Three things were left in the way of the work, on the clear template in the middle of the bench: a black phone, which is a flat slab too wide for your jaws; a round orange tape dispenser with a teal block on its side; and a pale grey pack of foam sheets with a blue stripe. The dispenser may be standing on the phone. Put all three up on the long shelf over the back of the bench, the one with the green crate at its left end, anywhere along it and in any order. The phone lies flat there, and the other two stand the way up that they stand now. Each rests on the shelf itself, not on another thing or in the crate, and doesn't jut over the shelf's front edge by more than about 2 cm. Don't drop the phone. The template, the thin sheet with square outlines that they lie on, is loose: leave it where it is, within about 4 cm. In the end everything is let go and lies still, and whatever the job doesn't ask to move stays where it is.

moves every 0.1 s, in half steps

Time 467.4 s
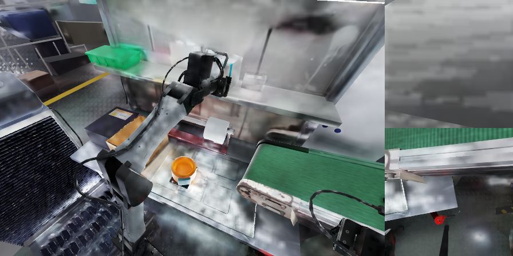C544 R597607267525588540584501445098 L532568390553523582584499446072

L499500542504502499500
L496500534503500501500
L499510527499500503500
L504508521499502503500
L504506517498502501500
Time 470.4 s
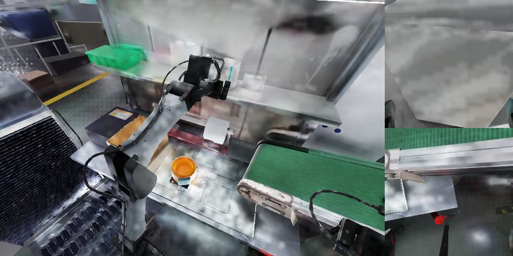C544 R597607267525588540584501445098 L529576395550531581585501447098

L430440460512470490500
L439462459510464486500
L444480448509460485500
L456488452506466487500
L465492447506470484500
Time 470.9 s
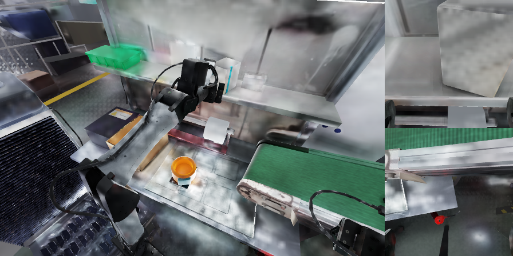C544 R597607267525588540584501445098 L518572385534527590594500465098

L469506449507468481500
L472530447501470483500
L482542454499472484500
L482546466497472485500
L483556470498472487500
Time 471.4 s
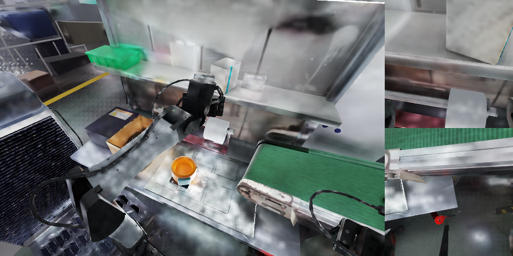C544 R597607267525588540584501445098 L517582377523529593597497476098

L483534478500476488500
L484536475500476488500
L481536472501476487500
L484560465498476489500
L484544472499480491500
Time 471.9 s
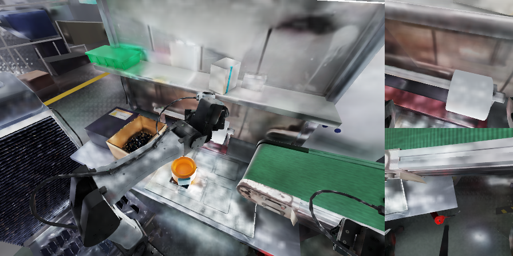C544 R597607267525588540584501445098 L517596373514534593599496487098

L484538468501480490500
L479538461502478489500
L480554451501478490500
L479538461502480492500
L475532459503480491500
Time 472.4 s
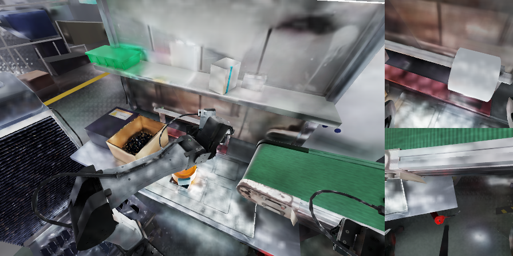C544 R597607267525588540584501445098 L518610366507539592600496494098

L469532453505480489500
L468546440503480491500
L463550436506480491500
L460548435508480490500
L455544439508480490500
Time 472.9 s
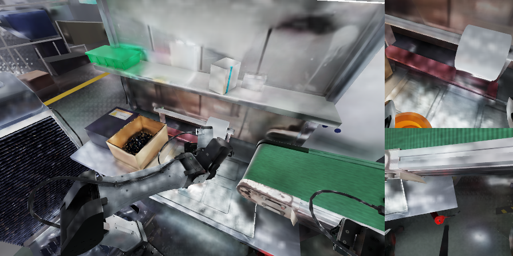C544 R597607267525588540584501445098 L515621356502540592600495500098

L453540440511480488500
L449540440513478487500
L448540443513480487500
L448542446513480487500
L446546447513482484500
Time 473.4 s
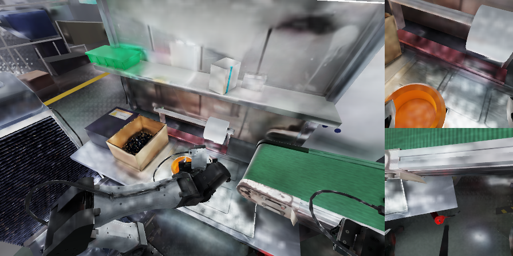C544 R597607267525588540584501445098 L509634343498538593599491506098

L448546450513482484500
L450550454513484484500
L454554459513486487500
L454552463513486487500
L460552471509488496500
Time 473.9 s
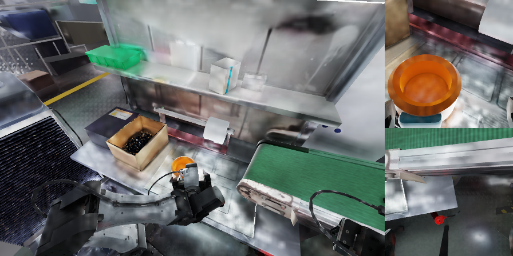C544 R597607267525588540584501445098 L503647334496536593599486509098

L465548480508490502500
L467550483505492508500
L468544485505494511500
L473528489507494507500
L474522493507494510500
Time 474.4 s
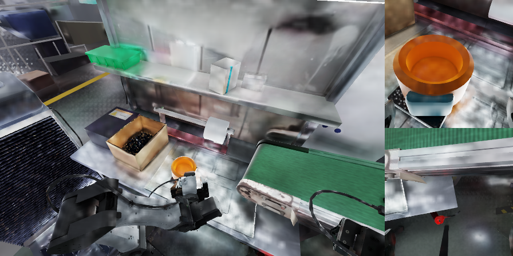C544 R597607267525588540584501445098 L501656332494537593599489511098

L474518493506494513500
L472518494505496516500
L472516494507496517500
L471516495507496517500
L472516494507496517500
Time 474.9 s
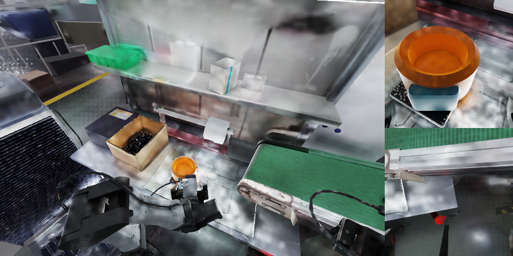C544 R597607267525588540584501445098 L500660332491538592599495512098

L472514494507496517500
L472508494507498514500
L473502496508498512500
L475498495507498510500
L478496495508496509500
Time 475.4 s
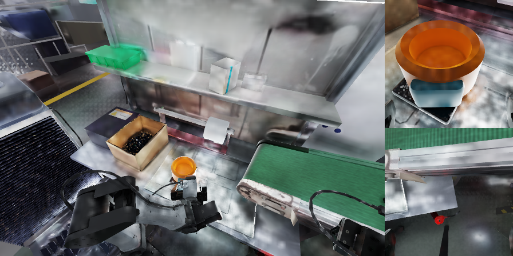C544 R597607267525588540584501445098 L499662331490538592599497512098

L479494497508498509500
L479494497508498509500
L479496497507498510500
L486494497504498507500
L492494498
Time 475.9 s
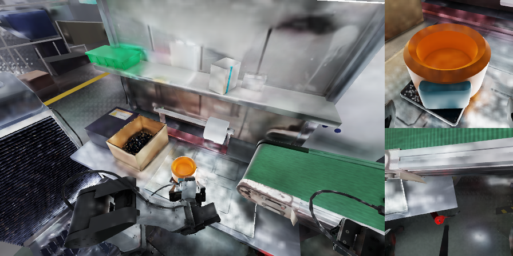C544 R597607267525588540584501445098 L497662331488535593599501512098

L496496501
hold
hold
hold
hold
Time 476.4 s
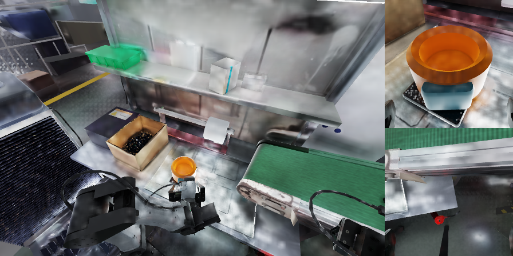C544 R597607267525588540584501445098 L497662331488534593599502512098

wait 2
L506504506499500496494
L512508511501502494494
L519514518503504491491
L521518525503506491494
L526522528502508489500
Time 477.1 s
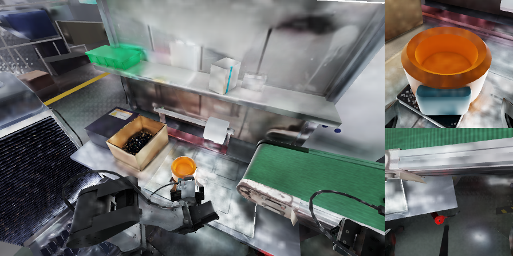C544 R597607267525588540584501445098 L497663333489533594599497512088

L531520530502510489500
L529522526500510493500
L524526525498510497500
L514528522496508501500
L506530520495508503500
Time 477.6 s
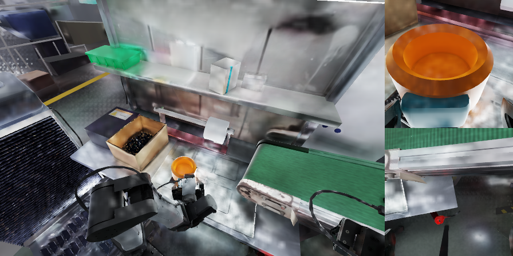C544 R597607267525588540584501445098 L498666338490531594599496512088

L507524514496508501500
L505522511494506502500
L504518509494504502500
L499520510495504503500
L498520508495504503500
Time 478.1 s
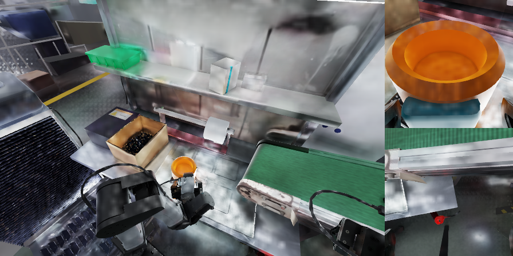C544 R597607267525588540584501445098 L496669340489532594599498513088

L497522507493504504500
L499522506493502504500
L497522507493502504500
L498522504493502504500
L502516503496504501500
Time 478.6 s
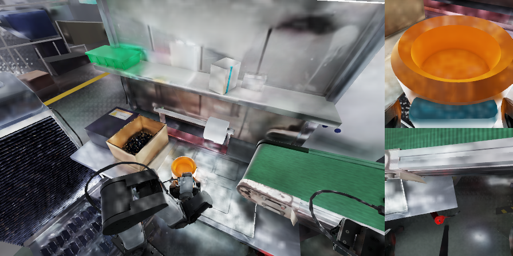C544 R597607267525588540584501445098 L494671341486533593599501514088

L506514501496504501500
L506514501496504501500
L506514501496504501500
L506514501496504501500
L506510501496504501500
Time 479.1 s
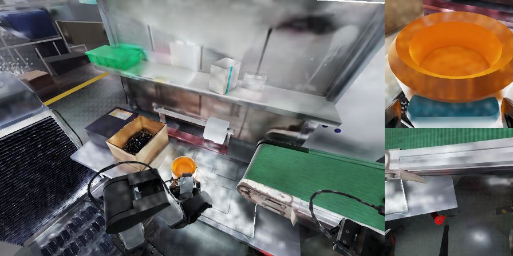C544 R597607267525588540584501445098 L494672341487534593599502514088

L506506501
L504502499
hold
hold
hold
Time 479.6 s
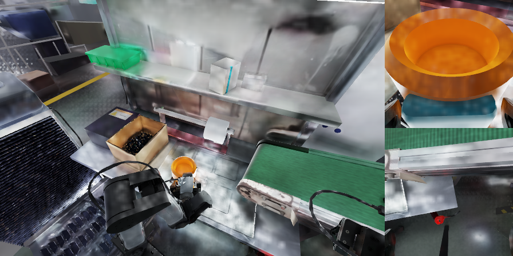C544 R597607267525588540584501445098 L495672341488535593599501513088

L500500500500500500460
L500500500500500500460
L497500499501498502460
L498498501500500500460
L498498501500500500460
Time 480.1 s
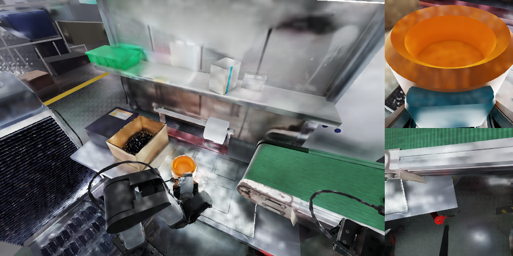C544 R597607267525588540584501445098 L495672341488535593599501512063

L498500501500500500460
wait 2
L498480501
L498462501
L493434500501500504490
L490410499503498508490
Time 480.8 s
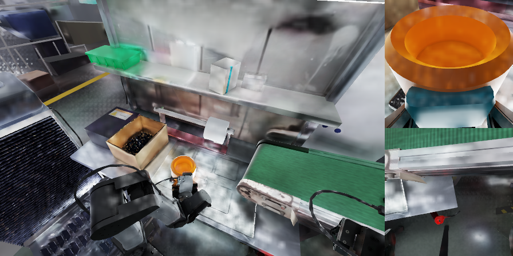C544 R597607267525588540584501445098 L494670340490540591599505509063

L490388507503500512490
L494372516504500514490
L498364526501506516490
L499364532498510518490
L499358539499512513490
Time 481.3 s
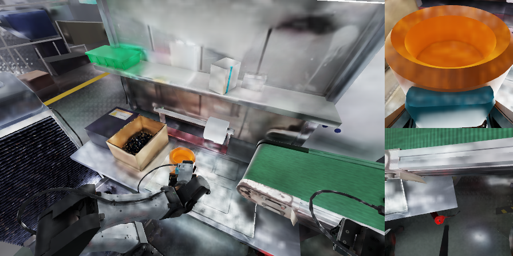C544 R597607267525588540584501445098 L492653342490545589599516503063

L501350542502512506490
L504338543505512497490
L507324543511510491490
L509356532515508486490
L507350529518508481490
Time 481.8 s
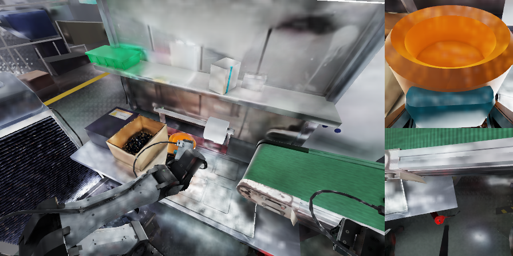C544 R597607267525588540584501445098 L491634348493551586598521495063

L503342529517510479490
L504356528519506478490
L504328531527508472490
L507360522528506474490
L502338525526510471490
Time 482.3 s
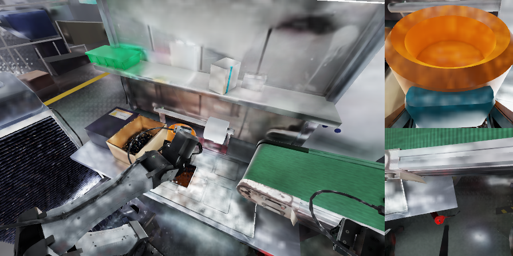C544 R597607267525588540584501445098 L490621352499555584597520487063

L504354521529506471490
L500322526533510466490
L505346523534508468490
L500322526536512467490
L504344521535508470490
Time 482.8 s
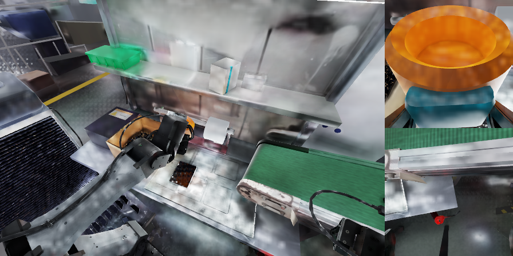C544 R597607267525588540584501445098 L488610354505554584597515484063

L501316528540512466490
L509340525540510469490
L502318532543514467490
L507342524541512471490
L512358518539510472490
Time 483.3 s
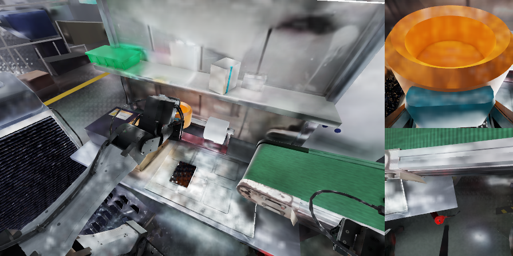C544 R597607267525588540584501445098 L484596359513551585598509480063

L517378508538506475490
L519388507537506476490
L516388506538504477490
L515384509540504476490
L514388510538502477490
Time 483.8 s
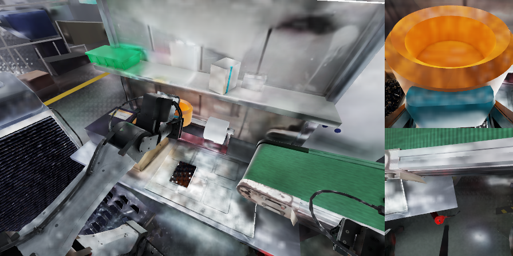C544 R597607267525588540584501445098 L485593358515549586597508478063

L511400509536502479490
L509418511531500482490
L507440510523500485490
L507456510518500488490
L505470511513500491490
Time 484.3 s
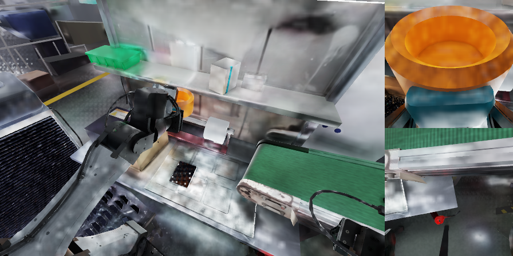C544 R597607267525588540584501445098 L486584359519539590598504478063

L504478509510500493490
L503486505507500496490
L502494503
hold
L500504500
